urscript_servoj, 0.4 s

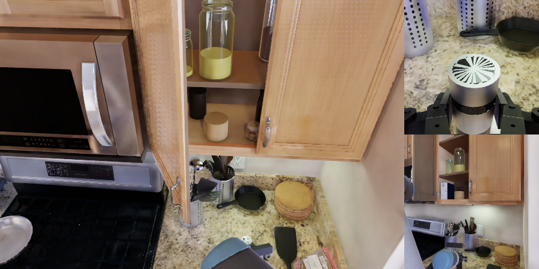R joints -224 -58 132 -206 -38 -40, 598 -120 123, 84 27 -46, 31 -95 0, 36. Camera -120 -1 1214, 79 6 -60, 7 -100 0
servoj([-3.9072, -1.0200, 2.2954, -3.5873, -0.6707, -0.7044])
rq_move(148)

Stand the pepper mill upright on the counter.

servoj([-3.9072, -0.9654, 2.2909, -3.6384, -0.6713, -0.7040])
rq_move(254)
